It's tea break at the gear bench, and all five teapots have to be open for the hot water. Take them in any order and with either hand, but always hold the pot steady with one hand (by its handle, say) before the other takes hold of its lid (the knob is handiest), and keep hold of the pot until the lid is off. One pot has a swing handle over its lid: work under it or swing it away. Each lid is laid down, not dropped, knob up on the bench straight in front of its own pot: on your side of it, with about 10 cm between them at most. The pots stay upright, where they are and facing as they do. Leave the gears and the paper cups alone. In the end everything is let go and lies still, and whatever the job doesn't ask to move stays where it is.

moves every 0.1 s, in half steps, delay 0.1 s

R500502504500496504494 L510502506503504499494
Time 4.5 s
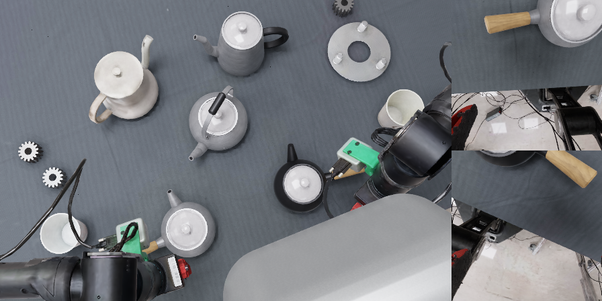C579 R564694268505598483571509570098 L472688234510599493595492529099

R502506507503492508494 L521504517505508498494
R503512514506484517489 L547510533512520496489
R506516517508476524492 L569514544517530494492
R510518519511470534489 L590516556527546491489
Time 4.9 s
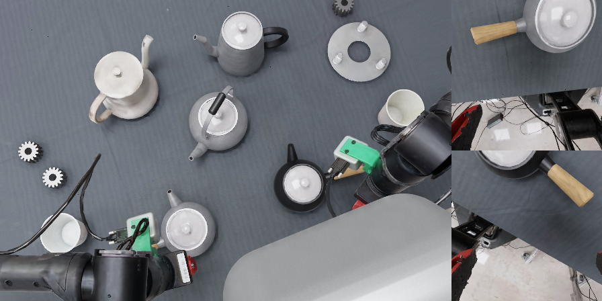C579 R562695271497599487561512579088 L477689238511599498597490522089

R512520520512466541493 L600518562535558488493
R519520518512466541489 L606520560537564486489
R523520519511468538492 L603520556537564486492
R523520517511470538489 L599518555539562487489
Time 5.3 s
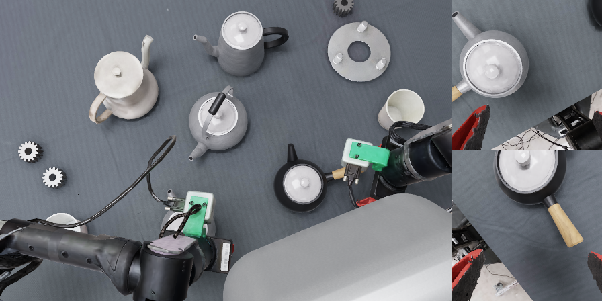C579 R560698275470595492528517595075 L494693250521596516596482480075

R522522521510474536493 L595518554540562485493
R524522520509476531490 L597518554538562485489
R523522519507474531493 L598520557535560486493
R520520516506476528489 L598518557533554487489
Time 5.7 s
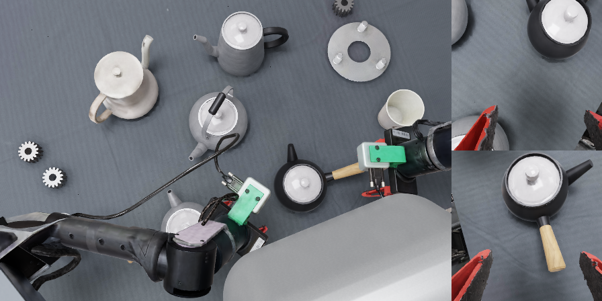C579 R561701279446584490496510599063 L512697262540587529575487435062

R519520518505480526492 L596516556531548486493
R514518514504482523489 L583514547523536490489
R514518514501486520493 L569512539516526493493
R509514510499492513489 L551506528510518495489
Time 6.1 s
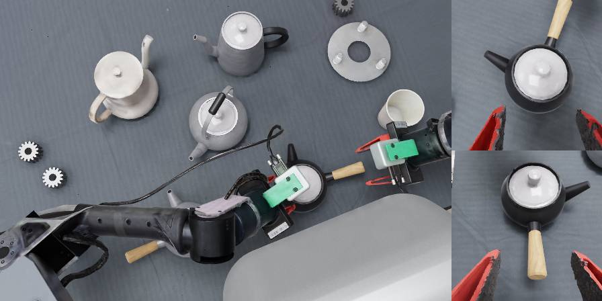C579 R562703283433573484476500597050 L528700272554578530552497415050

R508512507498498506492 L537502521508510497492
R504506501 L522498510505506498495
L514496503
R501500496 L508496501
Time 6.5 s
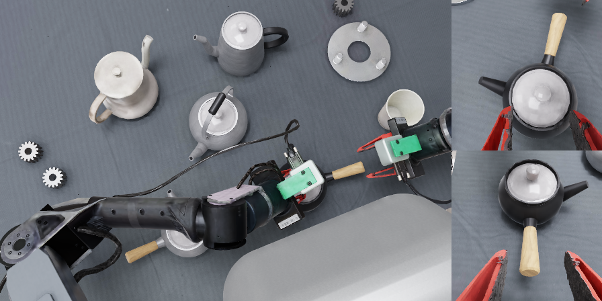C579 R563705285431570482473498596041 L533701275557577530547499412040

R501498496 L508496501
R501498496 L508496501
L507496503
L506498502
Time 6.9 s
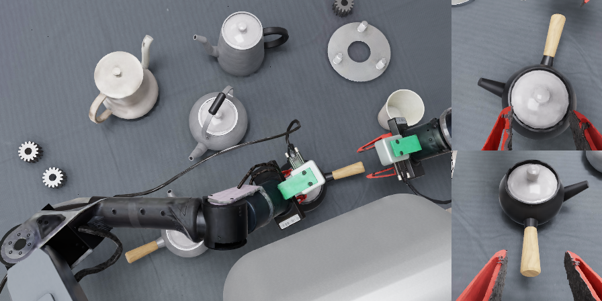C579 R563705285431570482473499596041 L533701275558576529546499411040

hold
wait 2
R498510499 L502502501
R495520496 L502504501
R488542493 L506510500
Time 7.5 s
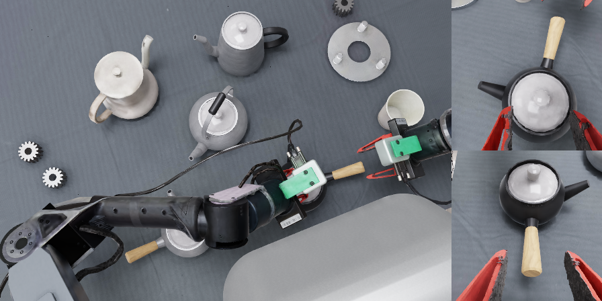C579 R563706284431570482474499597041 L534701275558576530546500411040

R480560490 L510514502
R479558488 L513518501
R478548485 L513518501
R483532489 L510518502
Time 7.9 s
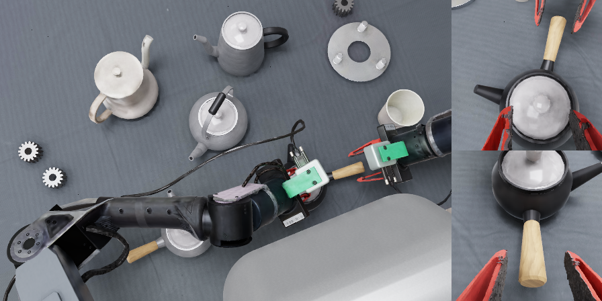C579 R561715284431570482474499597041 L536703276558576530546500411040

R486522492 L507516503
R491512496499498502494 L504514501
R494506498499498502494 L504510500
R496504499500498500462 L504506500
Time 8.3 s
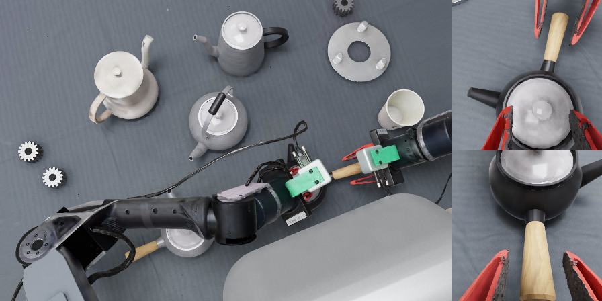C579 R559719283431570482474499596037 L537706276558576530546500411040

R496504499500500500465 L504504500
R496502499500500500479
R496502499500498500480
R496502499500498500481
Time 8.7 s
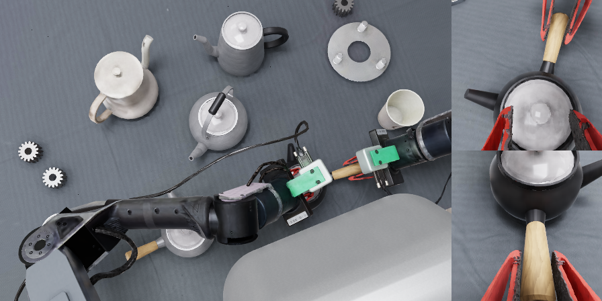C579 R559719283431569482474499597021 L538707276558576530546500411040

R498502499500500500481
hold
hold
hold
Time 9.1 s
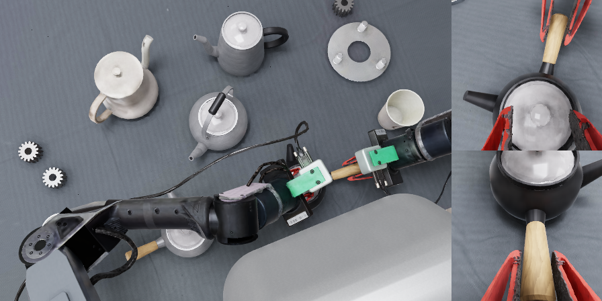C579 R559719283430569481473499596021 L538707276558576530546500411040

L502510501
L503518503
L504516501498500499494
L504510501498500499494
L502504501500500500462
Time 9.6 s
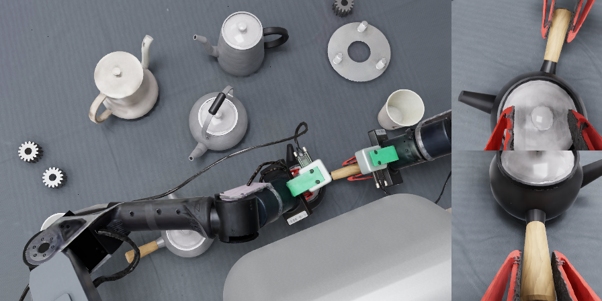C579 R559719283430569481473499596021 L538710277558576529546500411037

L503502499500500500465
L501500498500500500479
L501498498500500500484
L501484498500500500484
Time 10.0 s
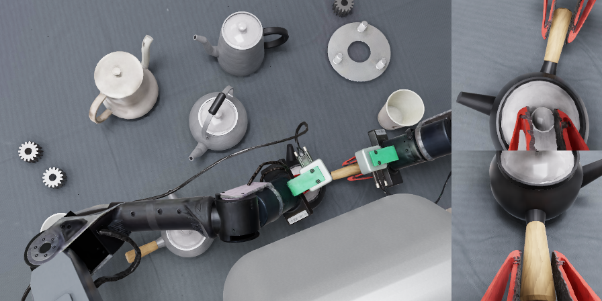C579 R559719283430569481474499596021 L538710277558576529546500411017

L500470500500500500484
L500460500
L499456502
L500474500
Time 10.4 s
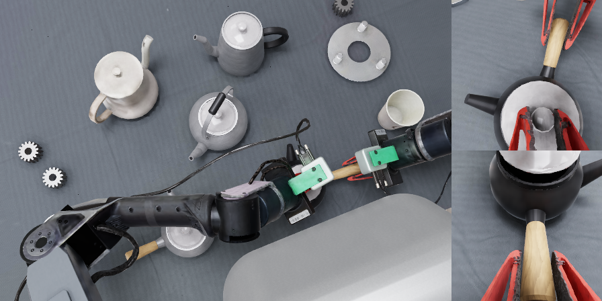C579 R559719283430569481473499596021 L538705277558576530546499411017

L500488500
hold
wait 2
L507498481
L515498467
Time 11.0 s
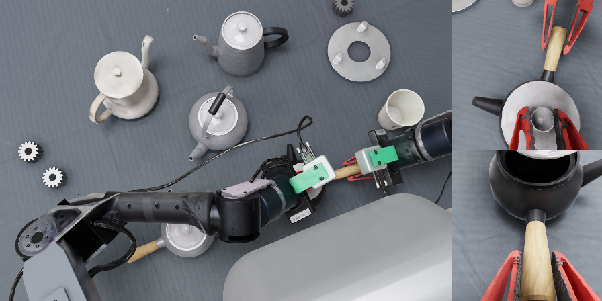C579 R559719283430569481473499596021 L538703277558576530546500411017

L537498433
L548496407
L555520401
L551542412
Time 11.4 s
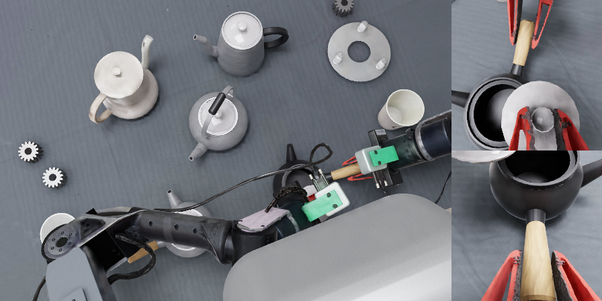C579 R559719283430569481473499596021 L544703264557576531546501411017

L533574436
L522588453
L509580478
L495568490
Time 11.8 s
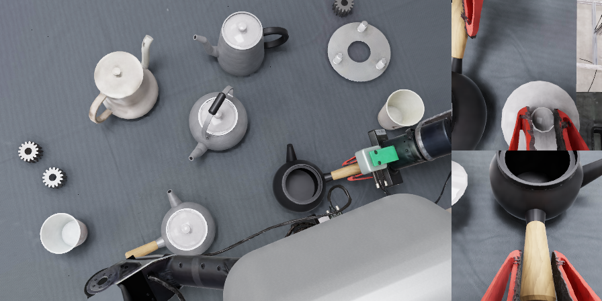C579 R559719283430569481473499596021 L552716252559575529544500410017

L494542500
L494530500
R500500500500500500521 L496516499500498500524
R500498500500500500521 L496508500500498500524
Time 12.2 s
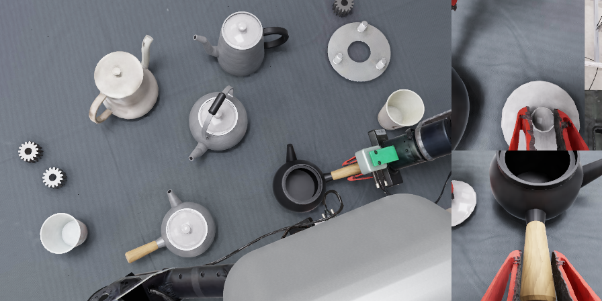C579 R559719283431569481473499596022 L551723252559576529545500411018

R500498500500500500517 L496506500500500500520
R497496503 L495504502
R497496503 L493506502
R497496501 L495506502
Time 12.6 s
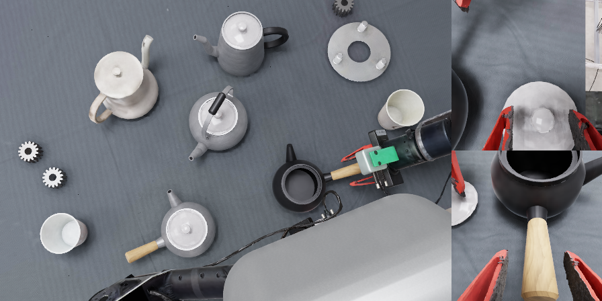C579 R559720283431570481473500596040 L551723252559575530546499411040

L496504500
hold
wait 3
R506488502 L500482500
R509476504 L499466502
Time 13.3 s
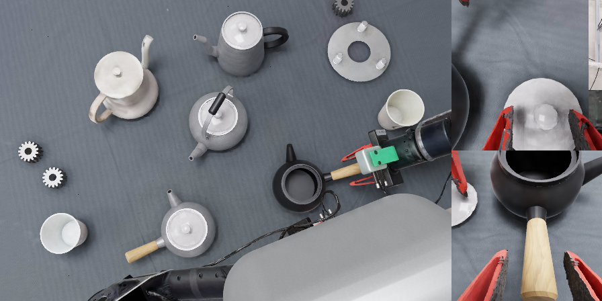C579 R559720283431570481474500596040 L551724252558576530546500411040

R522450510 L491434524500498500500
R531430518 L484408547501494498500
R525424540 L468400588506492500500
R517430556504506500500 L457408608506490502500
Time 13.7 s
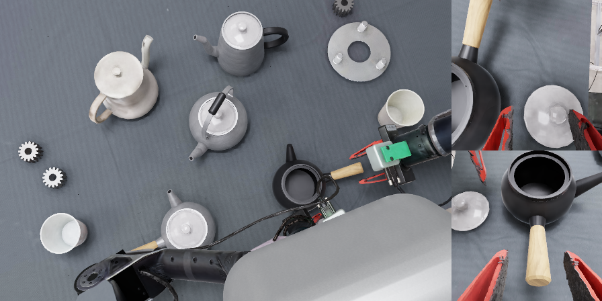C579 R562710283431569479472501596040 L547712257557576530549497413040

R492442583504506500500 L445422627506486502500
R474452601504506500500 L440438633504484501500
R452464621506506502500 L432456639501480503500
R436470623505506504500 L429462640501478503500
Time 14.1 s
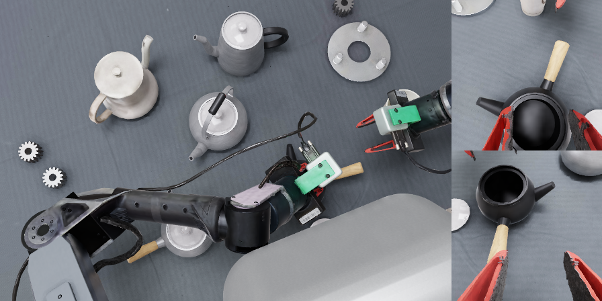C579 R561700298431570483477501597040 L538697281555575536556499417040

R429480623503506503500 L431470641501478503500
R424484619502504501500 L431474641501478503500
R423490616502504501500 L431480641499478502500
R420490615503502503500 L433482641500480500500
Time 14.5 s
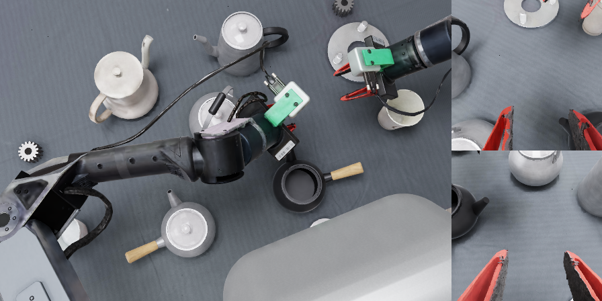C579 R552697319430570487483501598040 L527693304550576543566499425040

R422494609501502503500 L434484639502482501500
R423494605500504500500 L439484637502482501500
R433496586 L454484615500486500500
R442494568 L465484598500492500500
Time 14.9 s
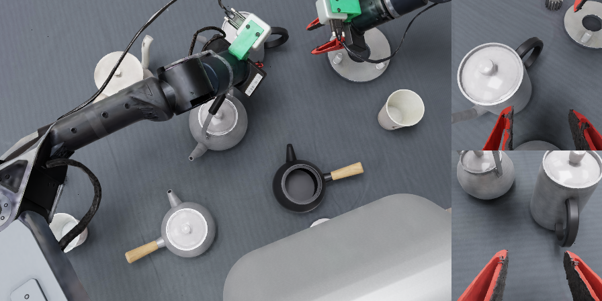C579 R538696344429570491487500599040 L511690334543576549576500435040

R460498543 L481488566
R470498527 L491490541500496500500
R484500509 L502494516
R492500503 L509496505
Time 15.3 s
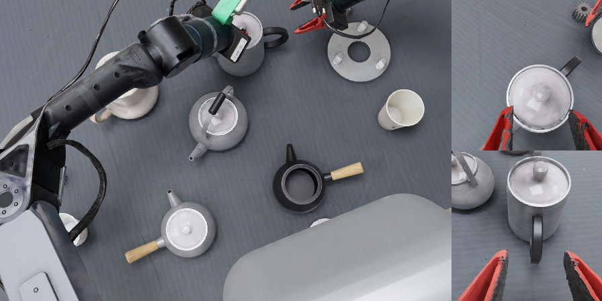C579 R532696352429570491487499599040 L506688346541576551578500438040

L508498501
L506498500
L506498500
L506498500
L504498500
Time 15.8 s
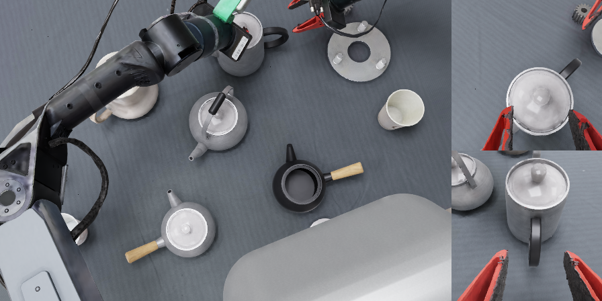C579 R531696353429570491486499599040 L506688347541576551578500438040

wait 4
R496510499500502500500 L502502501
R492520499 L503504503
R485542499 L506510507497500501500
R480564497 L508514507495500502500
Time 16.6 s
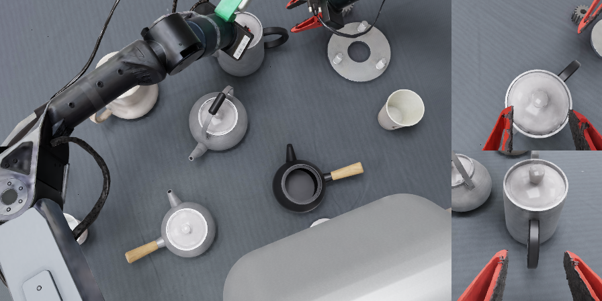C579 R530697353429569491487499599040 L507688347541576550578500437040

R479564494 L510516508494500504500
R480558490498502499500 L509516505494500504500
R485540494 L507516505
R491528495 L505518504
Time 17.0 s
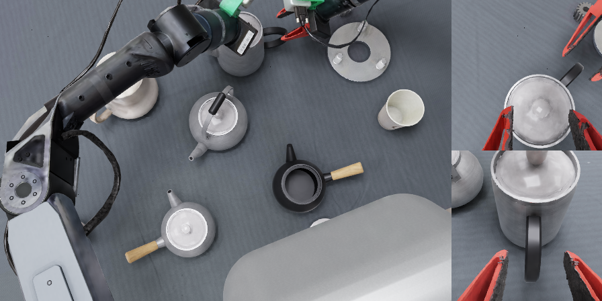C579 R527707353429569492488499599040 L508689349539578549578500437040

R495516496500500500494 L503520503
R499510497500500500494 L504520501
R501508498500500500462 L504514501
R500506500500500500465 L504510501
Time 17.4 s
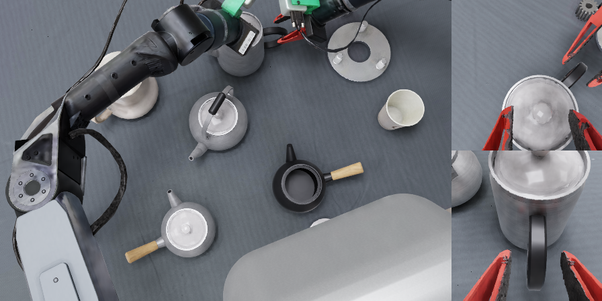C579 R526709353429569492488499599028 L509692350539579548578499438040

R500506500500500500480 L502506501
R500506500500500500489 L501506498
R500504500500500500489 L501504498
R501504498500500500489 L499504497
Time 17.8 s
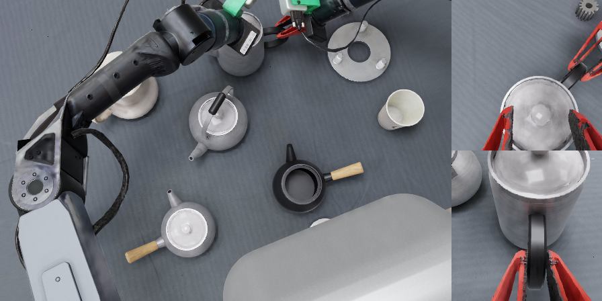C579 R526709353428569491488500599012 L509693350539579548578499438040

R500504500 L498504499
R499504497
R501504498
R500504500
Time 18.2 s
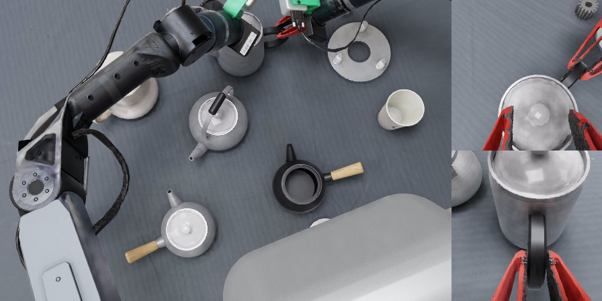C579 R526709353428569491488500599012 L509693350539579548578499438040

R500504500
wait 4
L501508503
L502518505
L503518503497500501494
L506512500497500501494
L506504500500500500462
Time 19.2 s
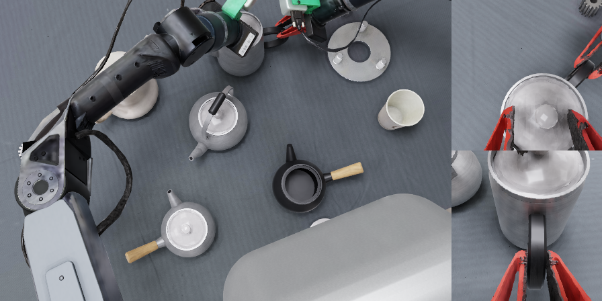C579 R526709353428569491488500599012 L509696351539579548578500437037

L502502501500500500465
L500502500500500500479
L501502498498500499484
L501488498498500499484
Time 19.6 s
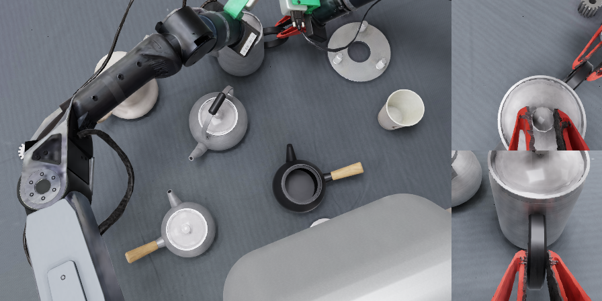C579 R526709353428569491488500599012 L510696351539579548578500437017

L500474500500500500484
L500462500
L499454502
L497468501
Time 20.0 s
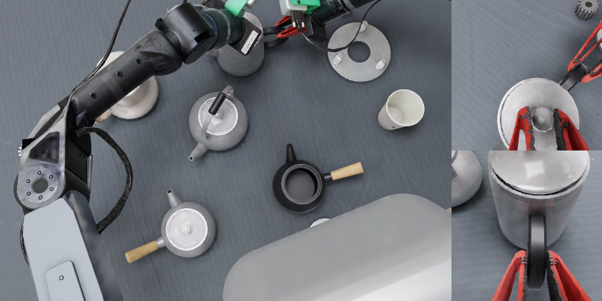C579 R526709353428569491488500599012 L510692350539579547578499437017

L496486500
L496496500
hold
hold
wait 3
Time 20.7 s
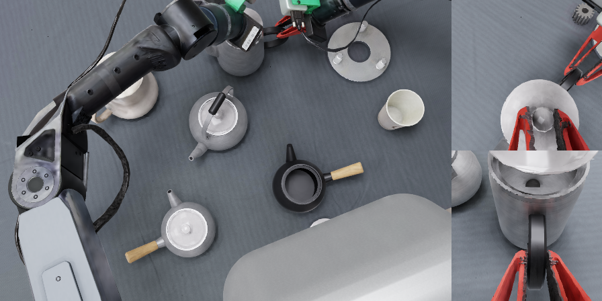C579 R526709353428569491488500599012 L510689351539579547578499437017

hold
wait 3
L508500486
L514500473
L537502442500508500490
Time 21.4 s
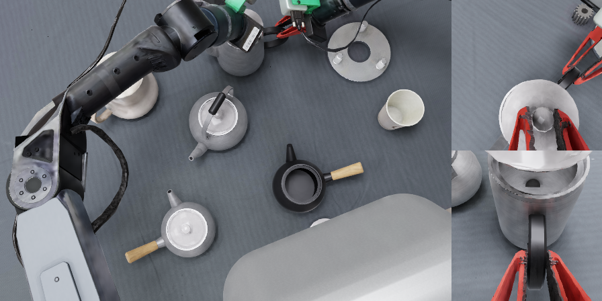C579 R526709353428569491488500599012 L511689349539579547578499438017

L554506414500510500490
L565512397500514500490
L570520390500518500490
L557542406500516500490
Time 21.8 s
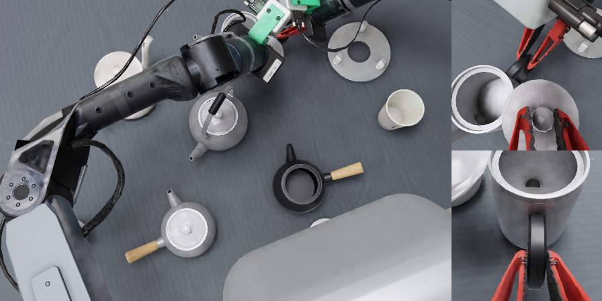C579 R526709353428569491488500599012 L521689333541579545574499433017

L546560425500514500490
L531598448498514499490
L523622462498514499490
L516620474496510499490
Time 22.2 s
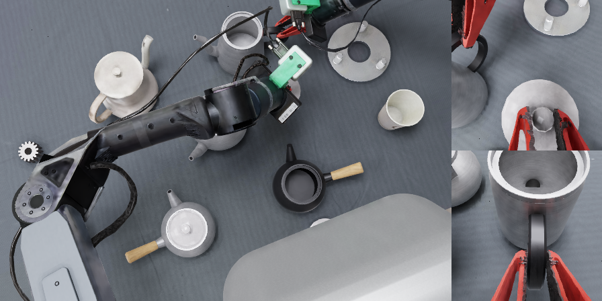C579 R526709353428569491488500599012 L529702320545579541567501425017

L510604485498506499490
L506572496
L510552497
L512532496
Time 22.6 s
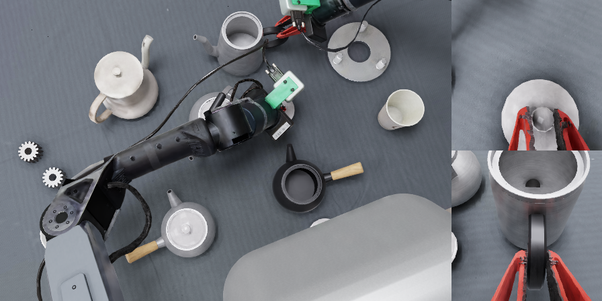C579 R526709353428569491488500599012 L529721318546580539564499424017

L511520498
R501502498500500500529 L510512497501504498524
R501502498500500500529 L508512495498502499524
R501500496498500499522 L505510493498500499520
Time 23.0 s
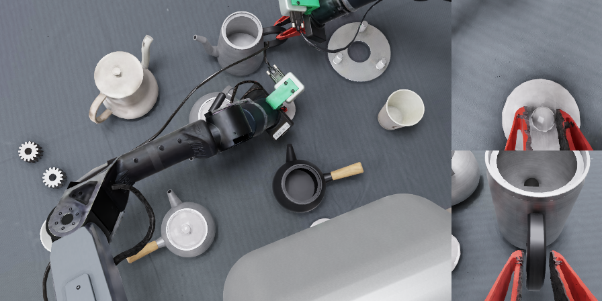C579 R526710353428569492488499599018 L530723319547579539563501423020

R501488503500500500505 L508502497
R501488503 L508502497
R500488504 L508502497
R501492503 L506502496
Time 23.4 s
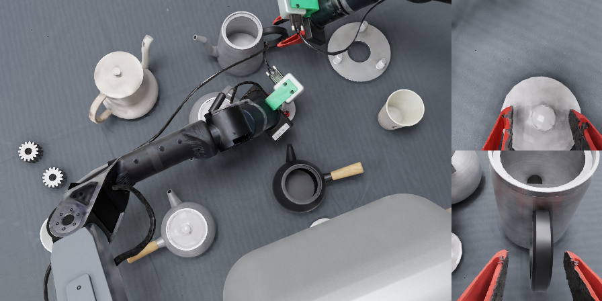C579 R526711352429569491488499599040 L529724318547579539564500423040

R502496501 L505502498
hold
hold
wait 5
R502494501 L500484500
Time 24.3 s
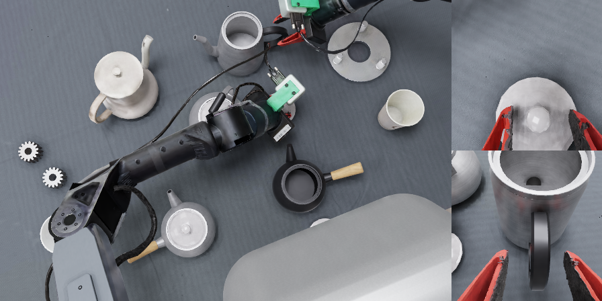C579 R526710352428569492488499599040 L530725318547579539563500423040

R508486501 L500466500
R516470504 L494426493500504500500
R524458505 L486390491501506503500
R520452503502498501500 L470366482503510503500
